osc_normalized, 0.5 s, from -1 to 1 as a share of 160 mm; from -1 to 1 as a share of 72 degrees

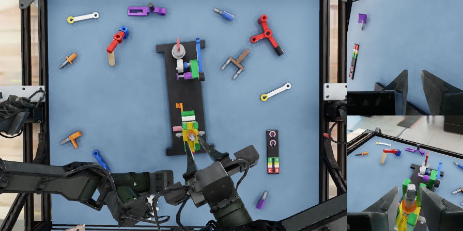R -65 -27 240, 77 40 -49, 46 -89 -1, 24. L -202 41 64, -19 -70 -68, -25 71 -66, 16. Camera 4 2 697, -2 3 -100, 0 -100 -3

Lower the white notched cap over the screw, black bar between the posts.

[0.000, 0.000, 0.000, 0.000, 0.000, 0.000, 0.39, -0.123, 0.401, -0.034, 0.332, 0.183, -0.014, 0.63]
